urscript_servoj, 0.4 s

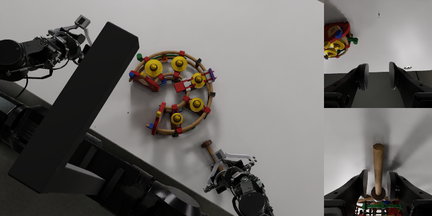R joints 14 59 -67 88 29 22 -10, 191 -219 12, 25 45 -86, -88 48 0, 35. L joints -1 -81 24 125 -76 30 38, 264 273 201, 57 -4 -82, 6 100 0, 39. Camera 38 -107 1193, 18 11 -98, 53 -85 0
servoj([0.2450, 1.0350, -1.1655, 1.5327, 0.5001, 0.3786, -0.1798]) # right
rq_move(149) # right
servoj([-0.0234, -1.4050, 0.4176, 2.1778, -1.3247, 0.5235, 0.6681]) # left
rq_move(135) # left

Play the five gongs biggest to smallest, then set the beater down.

servoj([0.2619, 1.1031, -1.1519, 1.6375, 0.5576, 0.3830, -0.2424]) # right
rq_move(148) # right
rq_move(133) # left
